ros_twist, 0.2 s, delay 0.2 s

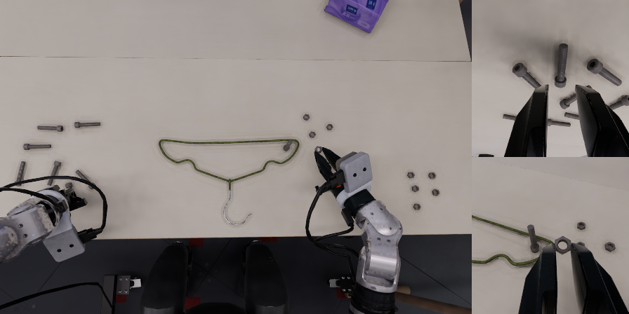R 353 -144 78, 76 52 -39, 56 -83 -1, 12. L 203 324 44, 31 19 -93, -51 86 1, 22. Camera 151 24 719, 26 -1 -97, 15 -99 5

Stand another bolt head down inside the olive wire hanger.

right_twist: {linear: {x: -0.006, y: 0.021, z: -0.001}, angular: {x: -0.02, y: -0.02, z: 0.07}}
right_gripper: {position: 0.000}
left_twist: {linear: {x: 0.000, y: 0.000, z: 0.000}, angular: {x: 0.00, y: 0.00, z: 0.00}}
left_gripper: {position: 0.022}
